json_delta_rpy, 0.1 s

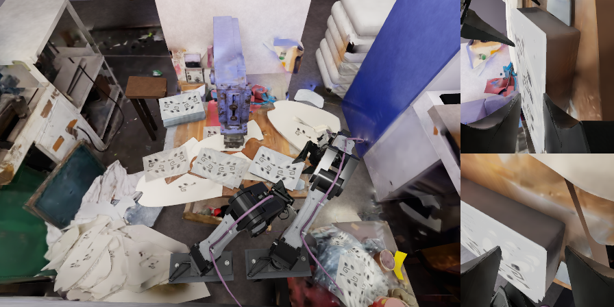R 383 -293 37, 28 51 -81, -42 -69 -58, 69. L 290 -191 57, 69 -64 -32, -27 18 -95, 23. Camera -93 26 1014, 50 -1 -87, -5 -100 -2

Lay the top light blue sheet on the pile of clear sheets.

{"right": {"position": {"x": -4.9, "y": 3.0, "z": -0.1}, "rotation": {"roll": 0.1, "pitch": -0.1, "yaw": 0.1}, "grip": 0.78}, "left": {"position": {"x": -0.1, "y": 0.1, "z": -0.3}}}
